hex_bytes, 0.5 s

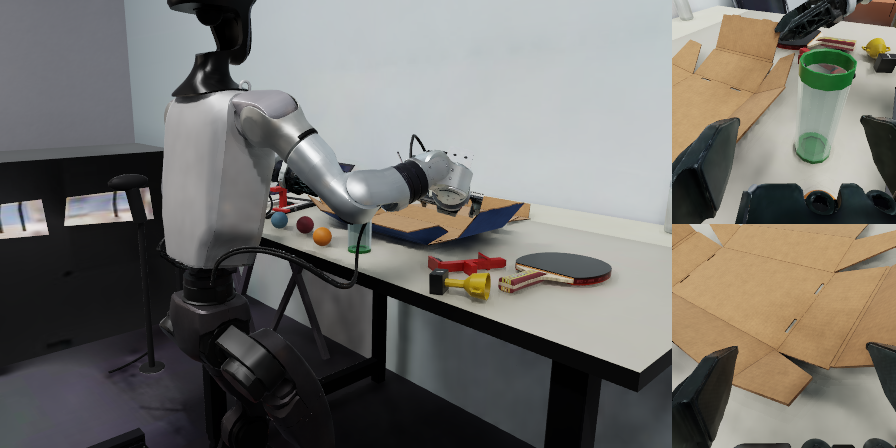R 216 222 1085, 14 44 89, 95 19 -24, 80. L -5 200 1164, 89 24 -38, -39 0 -92, 75. Camera 317, 0 23 97, 100 0 0

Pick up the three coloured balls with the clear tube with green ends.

8008008008008008000008178B885D77480381311C
